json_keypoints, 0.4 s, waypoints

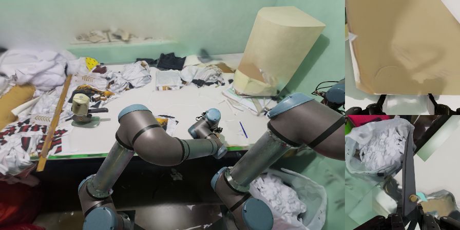R 443 -801 200, 0 1 -100, 74 68 0, 26. L 543 -264 9, 33 -17 -93, 47 88 0, 64. Camera -82 15 930, 65 -1 -76, -5 -100 -2
{"right": {"points": [443.0, -802.2, 320.0, 425.9, -816.8, 200.0, 459.5, -785.8, 200.1]}, "left": {"points": [503.0, -242.6, 120.5, 562.7, -226.6, 9.5, 523.2, -300.4, 9.2]}}

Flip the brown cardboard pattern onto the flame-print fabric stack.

{"right": {"points": [443.1, -802.0, 320.1, 435.3, -808.1, 200.1, 450.0, -794.5, 200.1]}, "left": {"points": [480.6, -231.6, 121.3, 541.2, -218.8, 10.3, 498.4, -290.7, 10.2]}}
